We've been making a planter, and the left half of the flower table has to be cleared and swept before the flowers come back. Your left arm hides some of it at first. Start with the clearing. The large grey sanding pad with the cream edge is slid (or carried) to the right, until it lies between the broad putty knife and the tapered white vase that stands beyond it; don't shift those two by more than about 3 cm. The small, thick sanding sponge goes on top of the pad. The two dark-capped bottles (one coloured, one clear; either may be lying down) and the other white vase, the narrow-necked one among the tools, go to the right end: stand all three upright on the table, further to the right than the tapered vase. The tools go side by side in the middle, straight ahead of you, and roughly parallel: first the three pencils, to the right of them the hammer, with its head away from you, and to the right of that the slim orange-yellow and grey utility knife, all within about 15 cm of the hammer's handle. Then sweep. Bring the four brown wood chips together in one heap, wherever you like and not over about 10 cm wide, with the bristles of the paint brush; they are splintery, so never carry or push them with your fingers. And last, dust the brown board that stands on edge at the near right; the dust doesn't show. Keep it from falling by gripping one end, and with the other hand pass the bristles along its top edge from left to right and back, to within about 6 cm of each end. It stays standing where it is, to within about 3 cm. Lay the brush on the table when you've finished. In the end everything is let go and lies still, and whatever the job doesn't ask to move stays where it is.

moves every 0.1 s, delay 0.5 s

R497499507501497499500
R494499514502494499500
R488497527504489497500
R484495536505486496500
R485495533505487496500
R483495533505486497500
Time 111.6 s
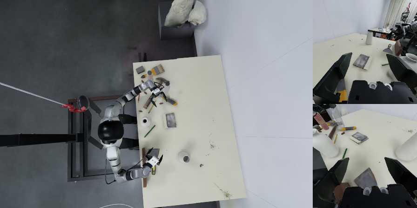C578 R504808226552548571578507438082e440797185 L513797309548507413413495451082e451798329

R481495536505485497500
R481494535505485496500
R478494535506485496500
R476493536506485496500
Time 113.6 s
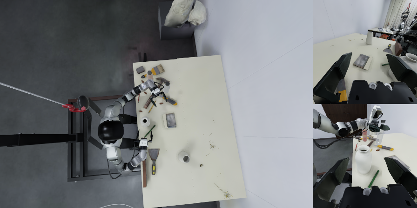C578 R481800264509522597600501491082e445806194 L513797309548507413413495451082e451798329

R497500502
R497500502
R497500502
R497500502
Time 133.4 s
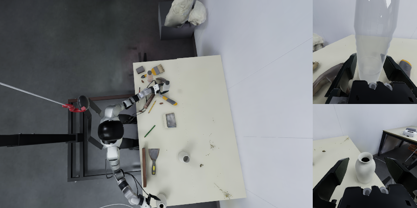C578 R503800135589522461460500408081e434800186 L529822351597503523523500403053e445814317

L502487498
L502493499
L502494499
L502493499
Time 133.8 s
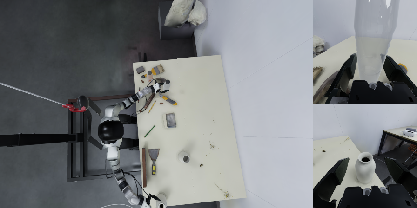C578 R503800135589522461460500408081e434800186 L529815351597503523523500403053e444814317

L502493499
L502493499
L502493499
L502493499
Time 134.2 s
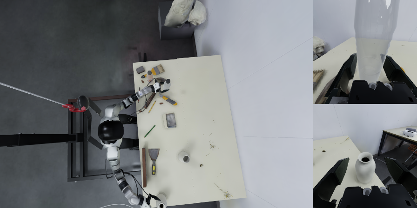C578 R503800135589522461460500408081e434800186 L529812351597504523523500403053e443813318

L502493499
L502493499
L502493499
L502493499
L502494498
L501495499
L501497499
L501498500
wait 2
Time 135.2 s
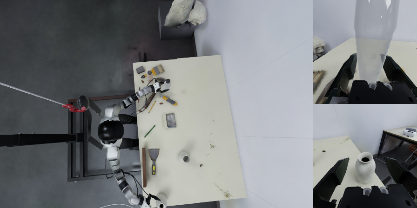C578 R503800135589522461460500408081e434800186 L530811351597503522522500403053e444813318

hold
hold
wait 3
R501493502500499500500 L502497491500503499490
R502486503500498500500 L504495483501507499490
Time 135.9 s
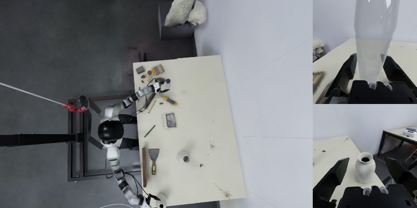C578 R503800135589522461460500408081e434799186 L530811351597502522522500402053e444813318

R506484514500492502500 L507492470501511498490
R511483524499488503500 L509493461501515498490
R513488528499486504500 L508492462501515498490
R514492531499485504500 L506494460501515499490
R513494533499485504500 L506495457500515499490
R513495535499485504500 L505495455500516499490
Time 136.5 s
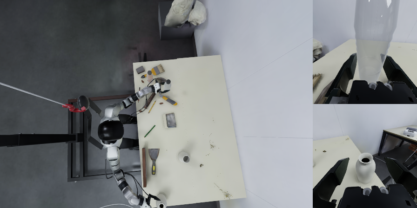C578 R504797136590523463462500407081e434798185 L531809346599501516516501401053e444813318

R512495536499484504500 L503498455499516499490
R512495537499484504500 L501499454500516499490
R511495537499484504500 L501499453499516499490
R508496526499490503500 L500499468500511500490
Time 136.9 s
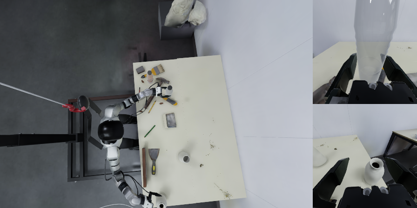C578 R508794146594527479478498402081e434795184 L534806333600499498499502400053e444814317

R506497526499490502500 L499500468499511500490
R507496530499488502500 L498500463499513500490
R508495536499485503500 L497500456499515500490
R506495526499489502500 L497500468499511500490
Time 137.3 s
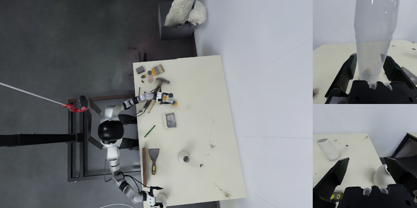C578 R512792158595531496497496400081e435793183 L534806317598498480480502402053e445814315

R504498526500490502500 L496500467499511500490
R503497529500488502500 L495499463499513500490
R504495535499486503500 L493499455499515501490
R503496526499490502500 L495499467499511501490
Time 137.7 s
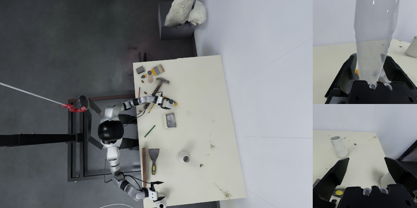C578 R515791168594534509511495401081e436792182 L534806306594498466466502406053e445815314

R501497526500490502500 L493500467499511501490
R500497529500488502500 L492500463499513500490
R500496535499486503500 L490500456499515500490
R500496526499490502500 L492499466499511500490
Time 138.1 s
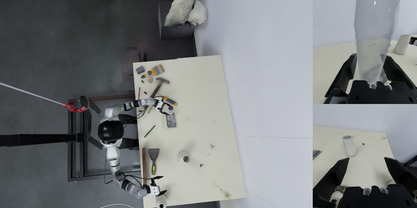C578 R516791178590537522525495403081e438790182 L532806294588499453453502412053e446815312

R498497526500490502500 L491499467499511500490
R497497528500488502500 L488498463499513501490
R497496534499486502500 L486499457499515501490
R497497525499490502500 L489499467499511501490
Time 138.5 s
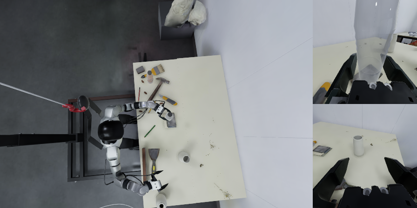C578 R516790188585540534539495408081e439789182 L530807282580499440440502420053e447816310

R496498525500490502500 L488499467499511500490
R494497527500488502500 L486498464499513501490
R493496532499486502500 L483498458499515501490
R495497524499490502500 L487499468500511501490
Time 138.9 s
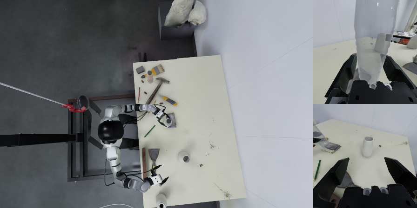C578 R516790198578543545552496414081e441787182 L526807270571500430430501429053e448816308

R493498525499490502500 L486499468500511501490
R491497527500488502500 L484499465500512501490
R489496532500486502500 L481499460500514501490
R493497521500490502500 L486500472500509501490
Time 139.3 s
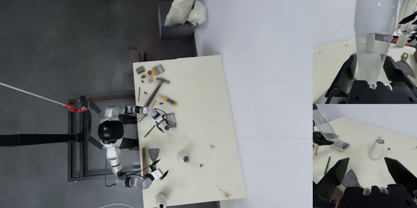C578 R514789206571545554562497421081e443786182 L522806260562500421421501438053e449816306

R492498520499491502500 L490501481500506501490
R491498520499491502500 L492500485500505501490
R490497522500490501500 L493499485500505501490
R491497518500491501500 L494499486500504501490
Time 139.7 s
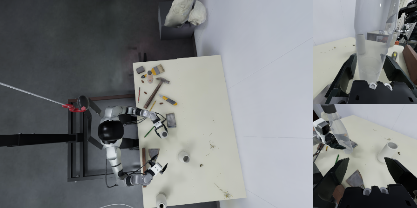C578 R511789216561547563573498431081e445784182 L517806249550500413413500450053e451815303

R494497514500493501500 L495500489500503501490
R495497511500495501500 L497500493
R496497508500496500500 L498499495
R496497507500496500500 L498499496
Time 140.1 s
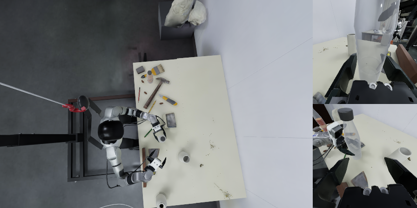C578 R507789225550549571582499443081e448783183 L513806242542501409409500458053e452815301

R497496507500497500500 L499499496
R498496507500497500500 L499499496
R497496507500497500500 L499499496
R499497504 L499499497
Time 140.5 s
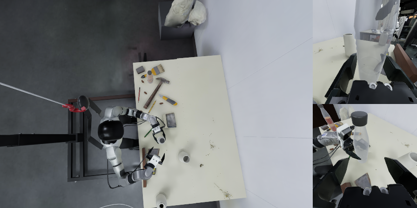C578 R505789230544550574586500449081e449782183 L512806240540502408408499460053e452815300

R500497502 L499498497
R501496500 L499498497
R502496500 L499498497
R502495500 L499498497
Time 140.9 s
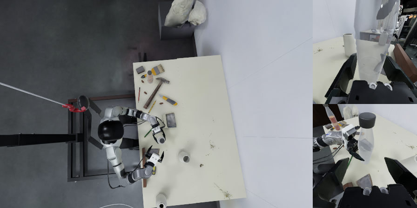C578 R503789233540551576589500454081e450782184 L512806240540502408408499460053e452815300

R502495500 L499498497
R502496499 L499499498
R502496499 L499499498
R502496499 L499498498
R502496499 L500498498
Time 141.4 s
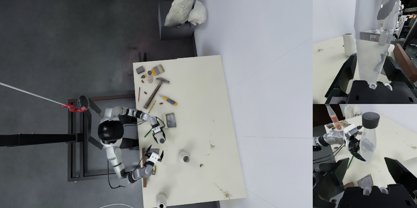C578 R503789233539552576589501455081e451782184 L512806240540502408408499460053e452815300

R502496499 L499498498
R503496499 L499499498
R503496499 L499499498
R503496499 L499499498
R502497499 L500499498
R502497499 L499499498
R502497499
R502497499
R505502505
